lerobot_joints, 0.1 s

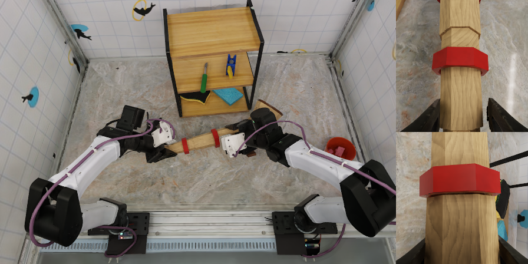R joints 34 74 35 -1 -16 -76, 276 -72 122, 48 63 -62, 68 17 71, 54. L joints -19 70 42 -35 38 49, 222 124 126, 15 -69 -71, -97 -23 1, 42. Camera -179 5 951, 49 3 -87, 0 -100 -4
{"right_j1.pos": 33.5, "right_j2.pos": 73.9, "right_j3.pos": 35.3, "right_j4.pos": -0.9, "right_j5.pos": -15.9, "right_j6.pos": -75.7, "right_grip.pos": 56, "left_j1.pos": -18.8, "left_j2.pos": 70.1, "left_j3.pos": 42.1, "left_j4.pos": -35.3, "left_j5.pos": 37.5, "left_j6.pos": 49.4, "left_grip.pos": 44}

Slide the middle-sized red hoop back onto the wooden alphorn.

{"right_j1.pos": 33.5, "right_j2.pos": 73.9, "right_j3.pos": 35.3, "right_j4.pos": -0.9, "right_j5.pos": -15.9, "right_j6.pos": -75.7, "right_grip.pos": 43, "left_j1.pos": -21.7, "left_j2.pos": 72.4, "left_j3.pos": 42.5, "left_j4.pos": -30.5, "left_j5.pos": 35.8, "left_j6.pos": 45.1, "left_grip.pos": 45}
